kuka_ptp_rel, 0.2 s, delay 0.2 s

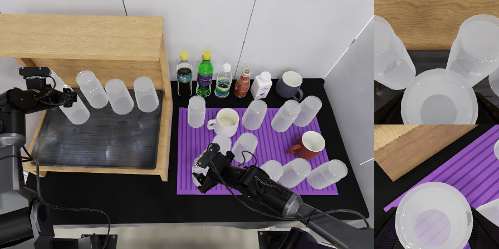R joints 47 73 -47 -1 29 0, 223 -53 148, 42 48 -77, 75 -66 0, 60. L joints 15 90 -91 -16 57 23, 424 378 256, 64 -4 -77, -5 -100 2, 60. Camera -1 -5 865, 46 0 -89, -1 -100 -1

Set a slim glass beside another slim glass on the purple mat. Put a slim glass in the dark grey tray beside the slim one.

R: PTP_REL {A1 -0.05, A2 -0.10, A3 0.12, A4 0.25, A5 -0.06, A6 -0.39}
R: GRIP(19.0)
L: PTP_REL {A1 0.01, A2 -0.07, A3 0.18, A4 0.23, A5 -0.26, A6 -0.05}
L: GRIP(18.6)
